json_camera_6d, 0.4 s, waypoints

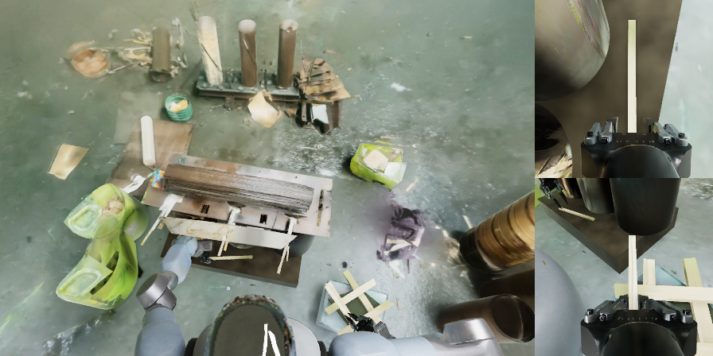R 345 595 1318, -41 -7 91, 83 -45 34, 14. L -282 412 1595, 25 41 88, 4 90 -43, 42. Camera 1736, 0 -49 -87
{"right": {"position": [0.345, 0.595, 1.318], "rotation": [-0.386, -0.891, -0.240, 0.825, -0.450, 0.342], "gripper": 0.014}, "left": {"position": [-0.282, 0.412, 1.595], "rotation": [0.967, -0.142, -0.211, 0.039, 0.902, -0.430], "gripper": 0.042}}

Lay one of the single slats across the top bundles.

{"right": {"position": [0.383, 0.615, 1.347], "rotation": [-0.373, -0.900, -0.226, 0.872, -0.423, 0.244], "gripper": 0.000}, "left": {"position": [-0.282, 0.412, 1.595], "rotation": [0.967, -0.144, -0.210, 0.041, 0.902, -0.431], "gripper": 0.041}}
